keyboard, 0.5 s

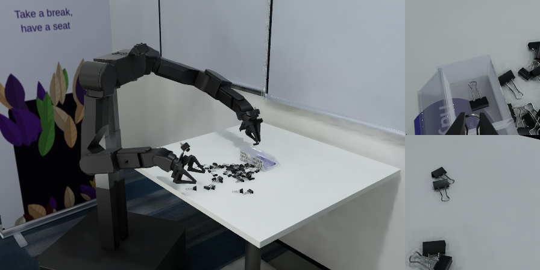R -17 733 1538, 88 34 -32, -34 0 -94, 99. L 250 687 1818, 31 60 -73, -93 5 -36, 10. Camera 802, 0 34 94, 100 0 0

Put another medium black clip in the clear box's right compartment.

L> d2 s1 q1 x10
